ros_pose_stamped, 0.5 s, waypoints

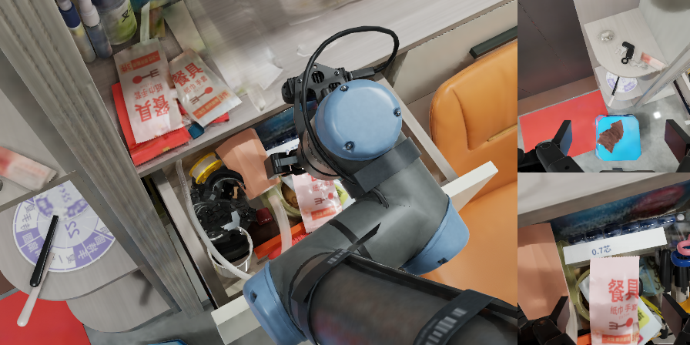R 630 -166 142, 29 0 -96, 8 -100 3, 87. L 373 370 644, 50 3 -86, 3 -100 -2, 88. Camera 304 -33 891, 40 -6 -92, -15 -99 0
right_pose: {position: {x: 0.6297, y: -0.1664, z: 0.1416}, orientation: {x: 0.988, y: 0.041, z: 0.148, w: 0.007}}
right_gripper: {position: 0.0872}
left_pose: {position: {x: 0.3729, y: 0.3704, z: 0.6437}, orientation: {x: -0.966, y: -0.011, z: -0.260, w: 0.015}}
left_gripper: {position: 0.0876}

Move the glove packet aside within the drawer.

right_pose: {position: {x: 0.6432, y: -0.1710, z: 0.0928}, orientation: {x: 0.986, y: 0.032, z: 0.160, w: 0.022}}
right_gripper: {position: 0.0717}
